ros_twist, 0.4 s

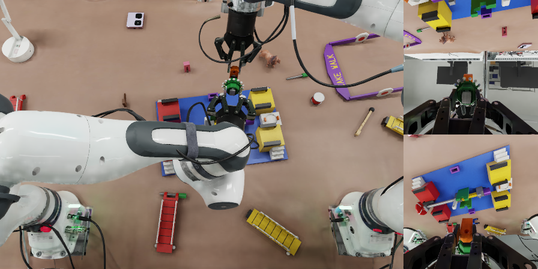R 391 -77 309, -47 6 -88, -12 -99 0, 25. L 311 -67 311, 96 -12 -24, 12 99 -2, 37. Camera -94 15 1027, 35 1 -94, 1 -100 -1

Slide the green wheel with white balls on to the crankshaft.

right_twist: {linear: {x: 0.000, y: 0.000, z: 0.000}, angular: {x: 0.00, y: 0.00, z: 0.00}}
right_gripper: {position: 0.000}
left_twist: {linear: {x: 0.001, y: -0.001, z: 0.000}, angular: {x: 0.00, y: 0.00, z: 0.00}}
left_gripper: {position: 0.000}
